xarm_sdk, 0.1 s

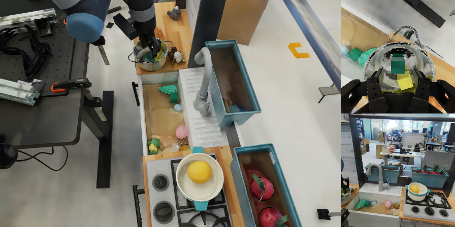R 537 86 70, 5 3 -100, -57 82 0, 52. Camera 580 -488 669, 3 46 -89, 100 -5 1
arm.set_servo_cartesian([536.5, 85.9, 69.7, 179.9, 3.3, -144.9])
arm.set_gripper_position(524)

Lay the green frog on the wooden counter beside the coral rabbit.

arm.set_servo_cartesian([535.7, 85.0, 82.8, 180.0, 3.3, -145.0])
arm.set_gripper_position(516)
